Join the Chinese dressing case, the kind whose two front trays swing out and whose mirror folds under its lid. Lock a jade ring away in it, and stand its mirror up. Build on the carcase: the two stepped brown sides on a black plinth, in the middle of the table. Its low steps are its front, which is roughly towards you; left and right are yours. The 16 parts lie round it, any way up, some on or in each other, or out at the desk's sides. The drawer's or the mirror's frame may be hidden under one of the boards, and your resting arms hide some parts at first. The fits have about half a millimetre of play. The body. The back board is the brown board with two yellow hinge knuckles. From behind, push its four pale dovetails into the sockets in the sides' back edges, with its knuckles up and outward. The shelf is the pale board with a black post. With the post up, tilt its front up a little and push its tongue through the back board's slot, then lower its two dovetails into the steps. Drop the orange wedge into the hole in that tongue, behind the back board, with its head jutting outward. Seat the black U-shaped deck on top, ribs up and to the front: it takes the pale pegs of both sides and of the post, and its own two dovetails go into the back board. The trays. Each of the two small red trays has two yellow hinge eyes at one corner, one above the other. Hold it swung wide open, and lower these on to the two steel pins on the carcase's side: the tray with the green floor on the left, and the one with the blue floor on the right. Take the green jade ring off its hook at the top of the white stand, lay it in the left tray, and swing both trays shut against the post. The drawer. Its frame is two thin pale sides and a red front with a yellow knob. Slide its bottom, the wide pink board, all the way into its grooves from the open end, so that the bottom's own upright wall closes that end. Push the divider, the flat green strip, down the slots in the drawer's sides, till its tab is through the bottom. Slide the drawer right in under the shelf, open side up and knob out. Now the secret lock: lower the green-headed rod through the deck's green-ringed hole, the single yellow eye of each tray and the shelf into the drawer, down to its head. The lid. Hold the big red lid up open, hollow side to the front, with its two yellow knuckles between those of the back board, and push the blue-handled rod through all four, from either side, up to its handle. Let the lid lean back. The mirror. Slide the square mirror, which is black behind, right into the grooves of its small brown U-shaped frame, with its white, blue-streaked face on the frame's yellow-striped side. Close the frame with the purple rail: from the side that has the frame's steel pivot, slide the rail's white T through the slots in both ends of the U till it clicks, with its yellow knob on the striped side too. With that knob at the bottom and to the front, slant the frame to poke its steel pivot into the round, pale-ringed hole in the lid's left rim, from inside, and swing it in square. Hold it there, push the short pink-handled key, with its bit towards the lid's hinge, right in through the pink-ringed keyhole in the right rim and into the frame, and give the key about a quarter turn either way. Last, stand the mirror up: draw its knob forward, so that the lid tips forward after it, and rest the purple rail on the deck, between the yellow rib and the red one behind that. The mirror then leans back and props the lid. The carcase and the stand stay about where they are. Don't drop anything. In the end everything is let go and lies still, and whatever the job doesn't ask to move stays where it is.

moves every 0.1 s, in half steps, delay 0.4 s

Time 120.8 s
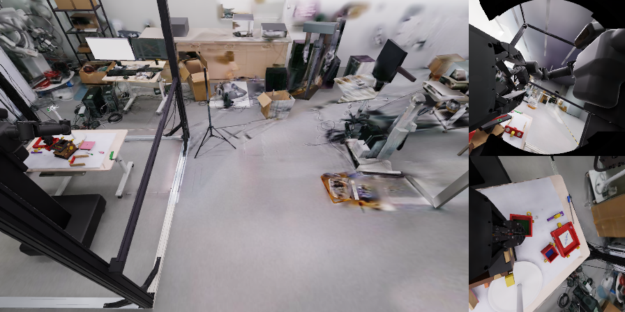C548 R035902654456587522545501589005e136818618 L028849624596475491519588457075e000806594

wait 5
R500506500
R500510500
R500510500
R500508500
R500506500
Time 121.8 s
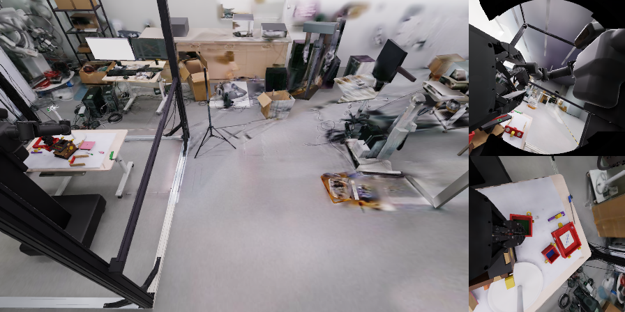C548 R035903654456587522545500589005e136819618 L028849624596475491519588457075e000806594

hold
hold
hold
R500500500500498500517
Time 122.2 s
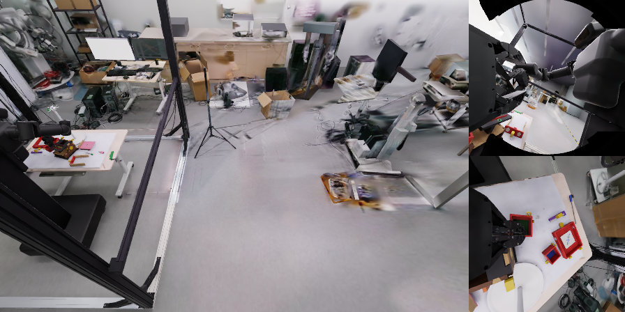C548 R035905654456587522545500589005e136819618 L028849624596475491519588457075e000806594

R500500500500498500517
R503502500500500500514
R500500500500500500506
hold
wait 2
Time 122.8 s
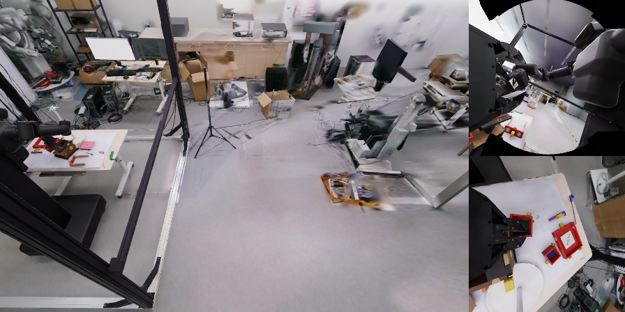C548 R035905654456587522545500589019e136819618 L028849624596475491519588457075e000806594

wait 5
R516474493 L497516517492496509500
R530448487 L494532531482490516500
R527444493 L493534530484490516500
R538456496503500503500 L494532525486492514492
R554464491501498504500 L494532528484492516492
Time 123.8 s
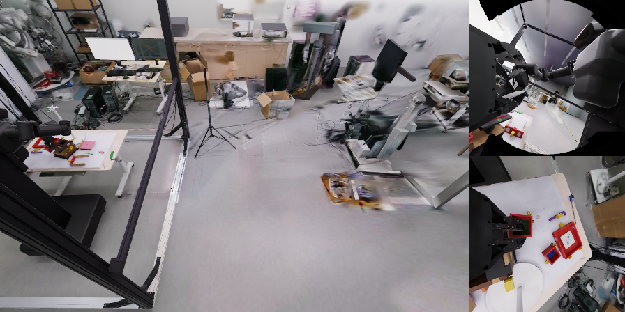C548 R037904653457588521545500590020e137818618 L028849625597477493518587455075e000806594

R564468493501498504500 L494534528484492516494
R564468493503496506500 L494536528483492514493
R566470493503496506500 L494536528483492514495
R571472491503498506500e573480455 L494536528483492517500
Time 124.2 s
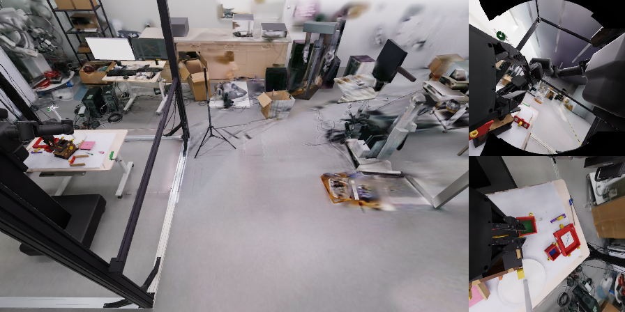C548 R045895651455587522544500590020e147815616 L027856632599488502511583446070e000806595

R541482496e542492469 L496522516490496510500
R541488490501498504500 L496524516490496510495
R554484486501494507500 L496530524486492514495e503486514
R578486487503496506500 L493536527484490518500e501482516
